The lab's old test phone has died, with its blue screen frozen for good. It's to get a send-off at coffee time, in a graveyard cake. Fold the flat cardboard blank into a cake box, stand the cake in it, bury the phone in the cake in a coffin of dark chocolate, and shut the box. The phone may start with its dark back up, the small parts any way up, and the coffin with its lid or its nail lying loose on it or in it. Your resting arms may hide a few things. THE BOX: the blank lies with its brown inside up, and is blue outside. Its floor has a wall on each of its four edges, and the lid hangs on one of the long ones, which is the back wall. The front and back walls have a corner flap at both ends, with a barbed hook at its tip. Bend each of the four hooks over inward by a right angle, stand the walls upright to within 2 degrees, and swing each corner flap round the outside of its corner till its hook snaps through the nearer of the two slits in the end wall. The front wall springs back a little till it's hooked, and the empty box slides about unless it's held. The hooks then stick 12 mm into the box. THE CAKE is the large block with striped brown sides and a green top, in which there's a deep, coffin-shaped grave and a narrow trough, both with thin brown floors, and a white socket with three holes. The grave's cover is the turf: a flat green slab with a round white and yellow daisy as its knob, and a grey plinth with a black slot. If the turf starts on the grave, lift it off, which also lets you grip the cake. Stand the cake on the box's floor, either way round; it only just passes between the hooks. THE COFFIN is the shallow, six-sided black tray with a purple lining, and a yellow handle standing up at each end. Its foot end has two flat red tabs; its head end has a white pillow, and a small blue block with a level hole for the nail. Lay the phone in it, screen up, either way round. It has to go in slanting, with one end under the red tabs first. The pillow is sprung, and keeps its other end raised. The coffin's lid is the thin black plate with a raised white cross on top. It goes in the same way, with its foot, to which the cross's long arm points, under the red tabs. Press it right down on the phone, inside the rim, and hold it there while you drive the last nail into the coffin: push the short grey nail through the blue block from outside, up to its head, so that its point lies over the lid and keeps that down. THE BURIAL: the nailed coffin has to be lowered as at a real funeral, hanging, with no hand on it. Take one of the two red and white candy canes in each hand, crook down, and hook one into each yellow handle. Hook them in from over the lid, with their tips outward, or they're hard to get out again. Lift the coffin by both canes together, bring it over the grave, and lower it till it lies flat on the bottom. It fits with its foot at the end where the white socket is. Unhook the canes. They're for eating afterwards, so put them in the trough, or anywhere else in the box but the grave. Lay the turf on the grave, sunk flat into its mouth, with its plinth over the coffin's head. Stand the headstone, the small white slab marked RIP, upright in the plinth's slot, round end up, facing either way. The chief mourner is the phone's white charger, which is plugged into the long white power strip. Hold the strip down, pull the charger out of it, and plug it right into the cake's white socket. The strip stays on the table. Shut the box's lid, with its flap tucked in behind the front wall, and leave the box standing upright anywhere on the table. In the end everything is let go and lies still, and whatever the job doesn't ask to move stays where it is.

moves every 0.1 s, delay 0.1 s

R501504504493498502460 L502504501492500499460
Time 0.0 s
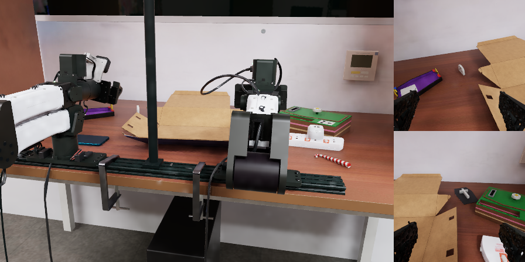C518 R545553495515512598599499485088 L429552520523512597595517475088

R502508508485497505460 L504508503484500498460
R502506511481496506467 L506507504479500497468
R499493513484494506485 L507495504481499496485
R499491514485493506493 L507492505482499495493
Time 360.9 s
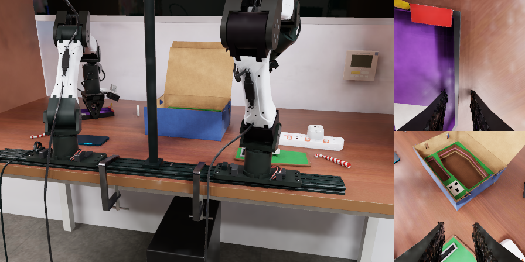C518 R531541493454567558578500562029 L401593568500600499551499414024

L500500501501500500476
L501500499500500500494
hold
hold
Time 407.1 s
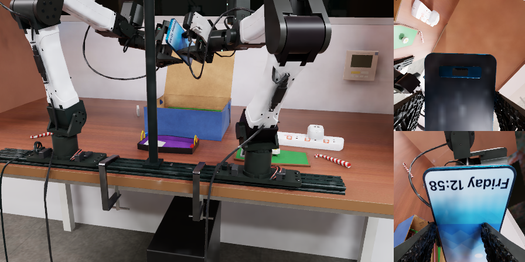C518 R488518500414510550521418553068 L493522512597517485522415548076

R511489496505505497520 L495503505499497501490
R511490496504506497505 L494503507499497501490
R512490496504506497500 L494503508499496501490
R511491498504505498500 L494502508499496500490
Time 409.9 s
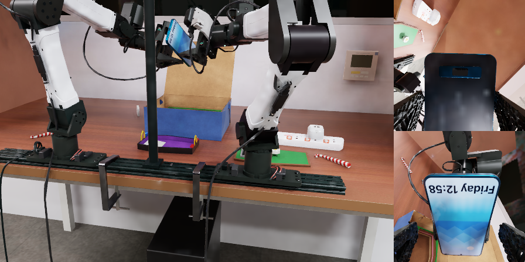C518 R491516498417512554521416551087 L492523512597517485522415549076

R506495500503502500500 L498501502
R506496501502502500500
R506496501502502500500
R506496501502503499500
R506496501502503499500
R506496501503502500500
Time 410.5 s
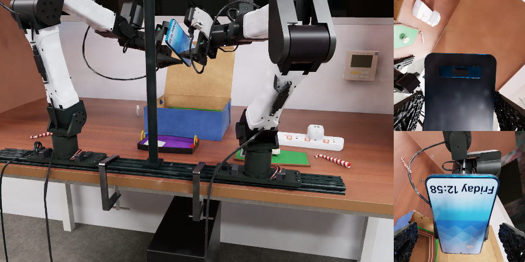C518 R491516498417512554521416551087 L492523513597517485522416549076

R506495500503502500500
R506496500502502500500
R506497501502502499500
R506497501502503499500
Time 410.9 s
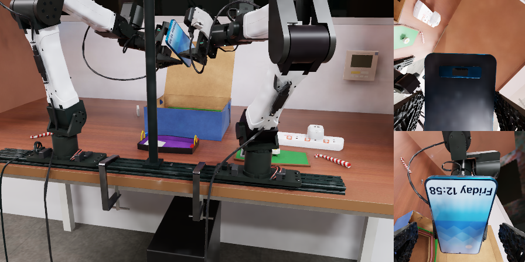C518 R491515498416512554521416550087 L492523513597517486522416549076

R506497501502503499500
R506496501502502499500
R506496500
R506496500502502500500
R506496501502503500500
R506497501502503500500
R506497501502502500500
R506497500
R504497501502502500500
R502498503502503500500
R501499504501503500500
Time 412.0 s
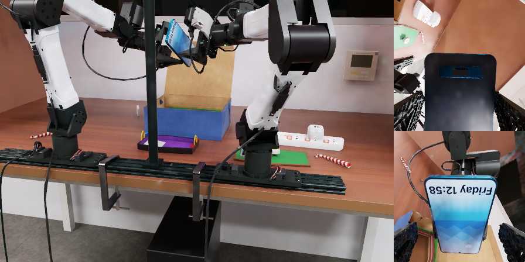C518 R491515498417511554521416550087 L492523513597517486522416549076

R500502505500504500500
R499503505499503500500
R499504506499503500500
R499504506498504500500
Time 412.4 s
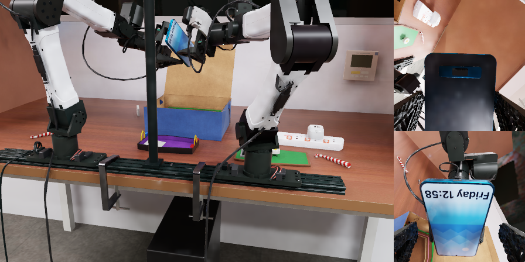C518 R490514499417510555521415548087 L492523513597517486522416549076

R499504506498504500500
R501503505498503500500
R503501504499503500500
R504500502
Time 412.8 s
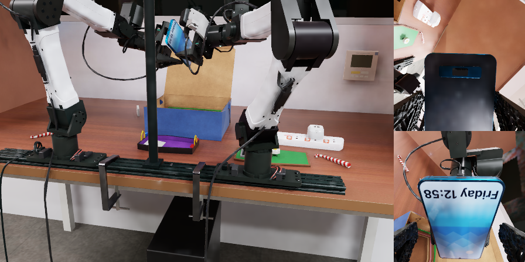C518 R488516501418512556521416550087 L492523513597517486522416549076

R503499501
R503499501
R503499501
R503499501
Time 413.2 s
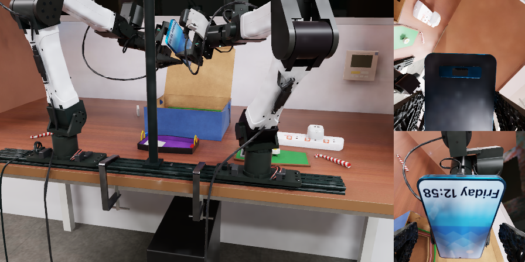C518 R488516501418512556522416550087 L492523513597517486522416549076

R503499501
R503499501
R504499501
R503499501
R503499501
R503499501
R502499502
R501499503
R499499504
R498499504
R498498504
R499497504
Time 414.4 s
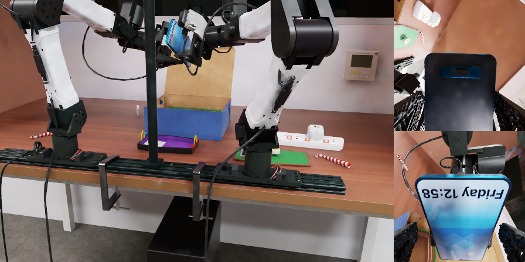C518 R487517502418513556521416550087 L492523513597517486522416549076

R499496504
R498495505
R499495504
R501495503
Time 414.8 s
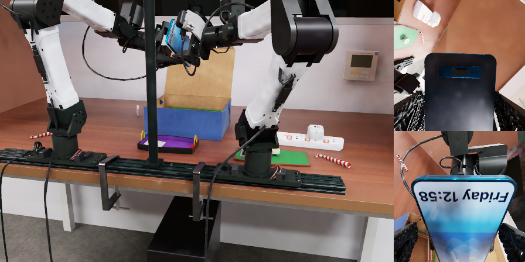C518 R486517503418513556521416551087 L492523513597517486522416549076

R502495502
R502495501
R502496501
R502496501
R502496501
R502496501
R502496501
R502496501
R502496501
R502497500
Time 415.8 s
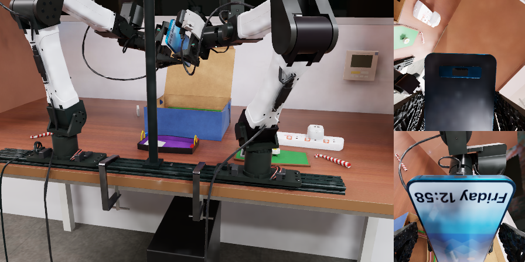C518 R486517503419513557522416550087 L492523513597517486522416549076

R501498500
hold
hold
R501499499501500501460
R501499500501500501460
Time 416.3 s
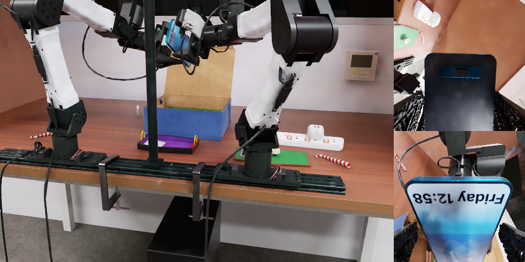C518 R486516503418513557522416550081 L492523513597517486522416549076

R501499499501500500460
R501499499500500500460
R501499499501500500460
hold
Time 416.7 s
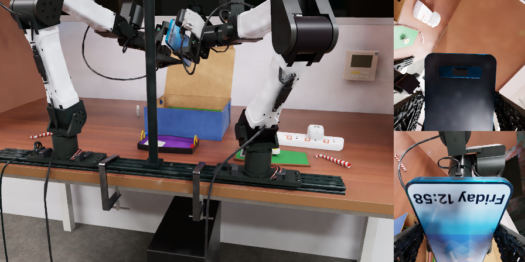C518 R486516503418512557522416550076 L492523513597517486522416549076

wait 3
L500500500500500500514
L500500500500500500513
L500500500500500500511
hold
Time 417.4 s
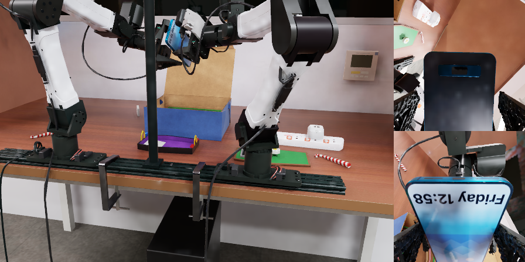C518 R486516503418512557522416550076 L492522513598517486522415549087

L501502501
L501502501
L501502501
L500502501
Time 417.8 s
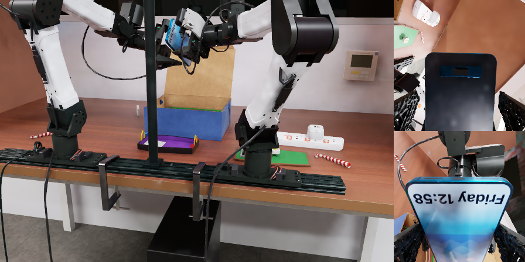C518 R486516503418512557522416550075 L492522513598517486522415549087

L501502501
L501502501
L501502501
L501502501
L501502501
L500502501
L500502501
L500502501
hold
L500502501
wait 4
L489500502
L478498504
L469494504
L468484502506503497500
L469480501516504496500
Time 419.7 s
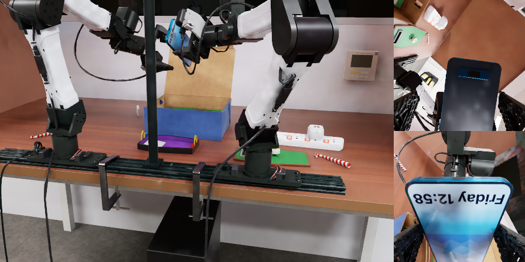C518 R486516503419512557522416550075 L482527515597522488525424560087

L471481502526504495500
L477490502534504496500
L482497502538504497500
L484500501538504499500
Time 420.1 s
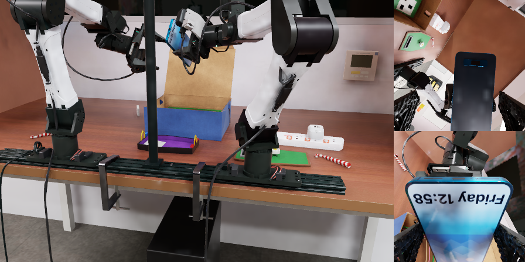C518 R486516503419512557522416550075 L474527515597523490525416548087

L483503499537503500500
L483507497536503502500
L483511494534503504500
L483514493533504505500
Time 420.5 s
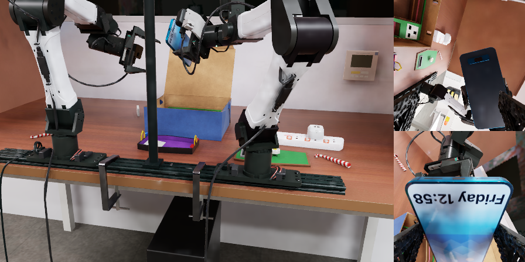C518 R486516503419512557522416550075 L468530515596527497527405515087

L483515494533504506500
R505500497 L483514493533505506500
R510499493 L484514492532505507500
R513503488496501498490 L484514491532506507500
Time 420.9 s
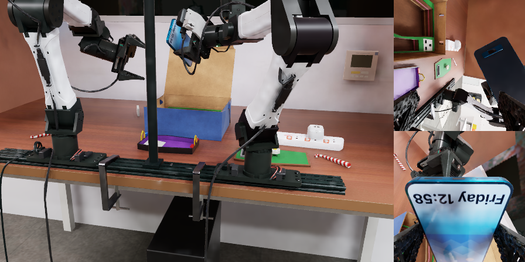C518 R488516503420512559523416549075 L462535514595532503532406488087

R511508484493500496490 L484514491532507507500
R501516487489501494490 L484514490531508508500
R493519492487502491490 L485514489532509508500
R488520497485505489490 L486513488532510508500
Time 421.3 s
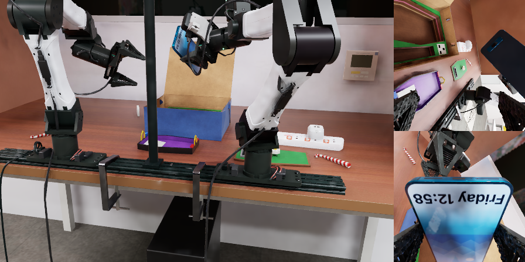C518 R491523498423524558520422559075 L457540511593537506537414465087

R486515501486507489490 L487513487531510508500
R487513505487509489490 L487513486531511509500
R489516506485510489490 L487513485530512509500
R489517506484511489490 L488513485530513509500
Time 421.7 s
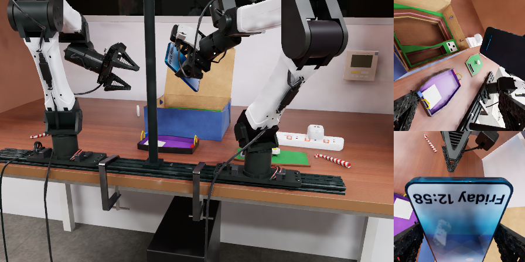C518 R487533496430547554511433573075 L453545507590543510539430441087

R488517506484511489490 L489513485530513509500
R487516506484511490490 L490512484530514508500
R487517506483511490490 L490511483529515508500
R486518505483511490490 L491511483528516508500
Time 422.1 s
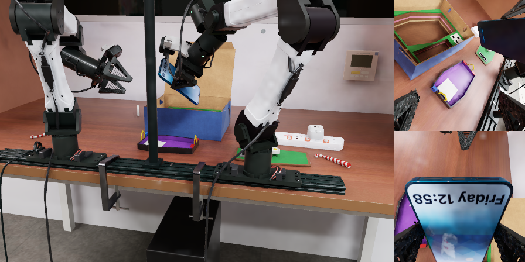C518 R483545495445570546508450586075 L448550501587548511536453419087

R485518504483511490490 L492511482529516508500
R484519503483511491490 L493510482529517508500
R484519503483511491490 L494510481528517507500
R483520502482511490490 L494510481527517507500
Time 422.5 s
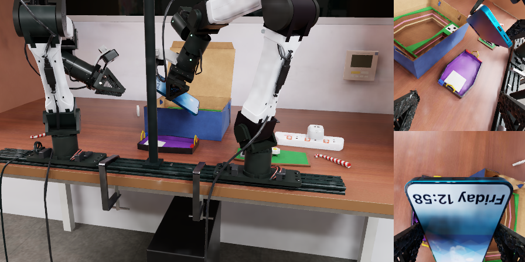C518 R480554494460585534509467594075 L445553495585551511526477406087

R482521502482511490490 L495509481527518506500
R481522501483511490490 L497505487521514505500
R482522501483511491490 L499502493514509503500
R485513501488508494490 L500500497507505501500
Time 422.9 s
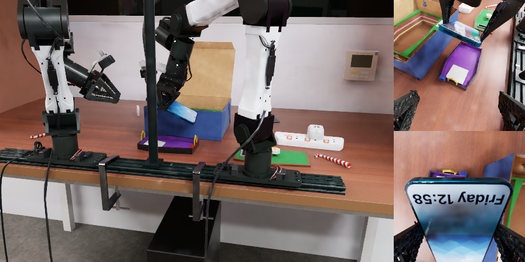C518 R477562494474594519514484598075 L444556491584554510514496401087

R486511501490507496490 L501500497503502500500
R487510499491506496490 L501499498
R486512499491505496490 L501499498
R488513497491504496490 L501499498
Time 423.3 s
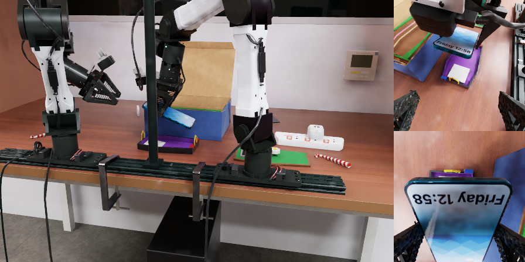C518 R475567494481598510520493598075 L444556491583554510511501401087

R489507498494503498490 L501499498
R490504498496502499490 L501499498
R490504497497501500490 L501498498
R491506497497501500490 L501498498
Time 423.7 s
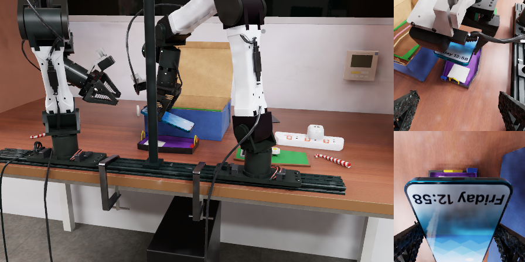C518 R474570494485599506522497597075 L444556491583554510511501401087

R492508497497501500490 L501498499
R492510497497501500490
R493510496496501499490
R495509494496500499490
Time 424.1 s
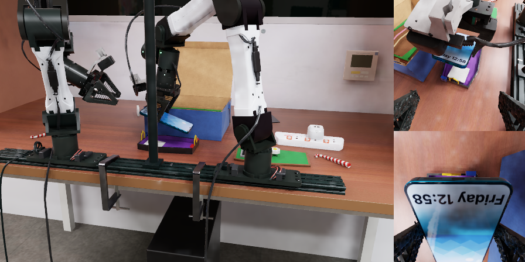C518 R473571495484598507523497597075 L444556491583554510511501401087

R495507494496500499490
R495505494496500500490
R495505494496500500490
R495506494496500499490
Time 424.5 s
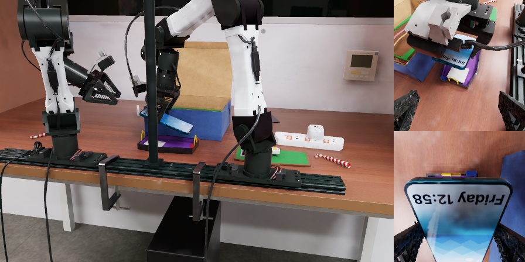C518 R473572495485599506523497597075 L444556490583554509511501401087

R495505494496500499490
R495505494496500500490
R495505494497500500490
R495504494497500500490
R495504494497500500490
R496505493496500499490
R496505493496500499490
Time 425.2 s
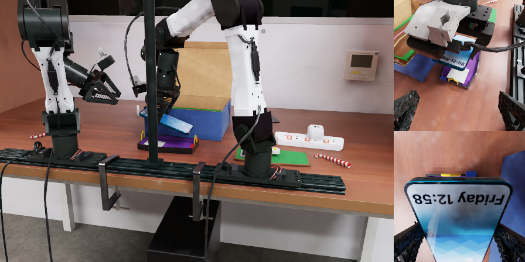C518 R473572495485599506523497597075 L444556490584554510511501401087

R496505493496500499490
R495504493496500500490
R495504493496500500490
R496504494497500500490
R496503495497500500490
R496503495497500500490
R496503495497500500490
R496503495497500500490
R496503495
R497502496
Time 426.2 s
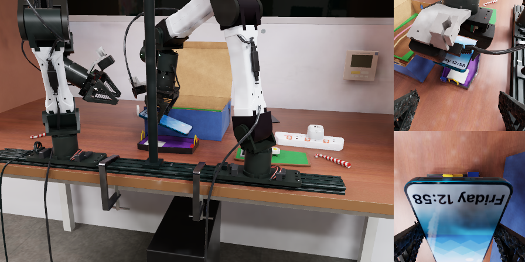C518 R472573494485599505523499597075 L444556490584554510511501401087

R497500498
R498498499
R498498500
R499498501
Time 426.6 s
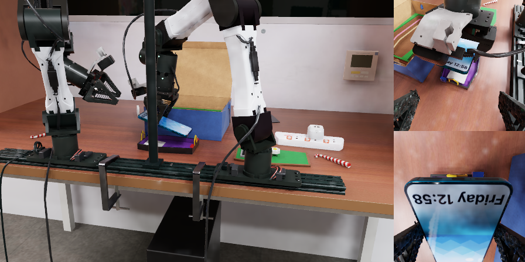C518 R472574494485599503523500597075 L444556490584554510511501401087

R499498501
R499498501
R499501501
R498504501
R498507500
R499509499501500500490
R500512498
R503514496
R504513496
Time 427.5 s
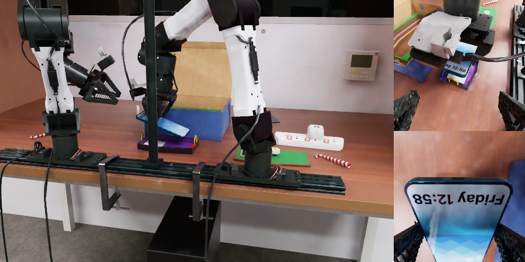C518 R470575494483598505523499597075 L444556490584554510511501401087

R505510496
R505508496
R504507497
R504507497
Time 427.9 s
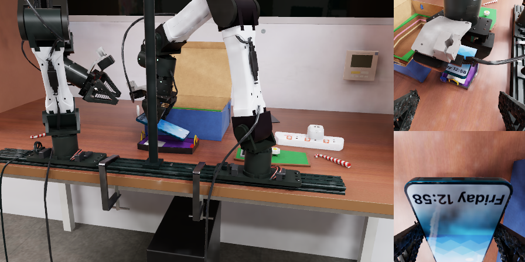C518 R470576494484599504523499597075 L444556490584554510511501401087

R504506497
R504506497
R504506498
R504506498
R504506498
R504506498
R504506498
R504505498
R503504499
R502502500
hold
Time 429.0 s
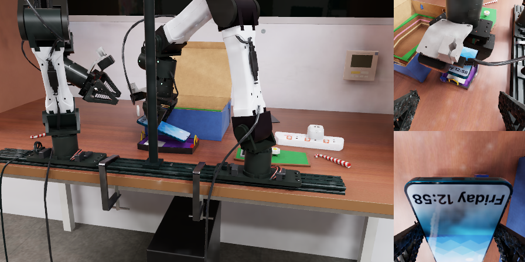C518 R471577493484599504523500597075 L444556490584554510511501401087

hold
R501504501
R501506501
R502508500
R502509500
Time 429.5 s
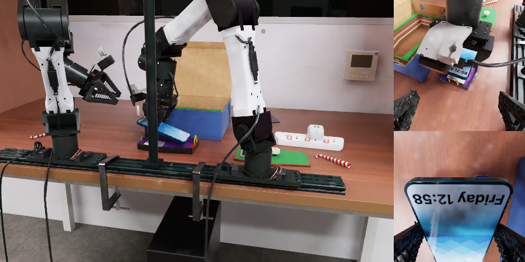C518 R471579493484599504523500597075 L444556490584554510511501401087

R502509500
R502509501
R502509501
R502508501
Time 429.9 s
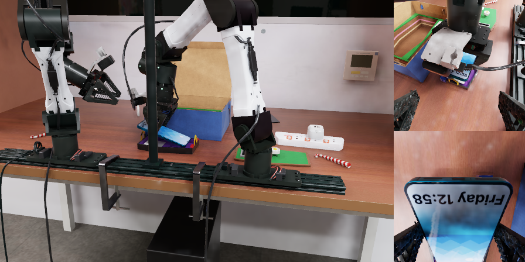C518 R471581493484599504523500597075 L444556490584554510511501401087

R502506501
R502503500
R502501501
hold
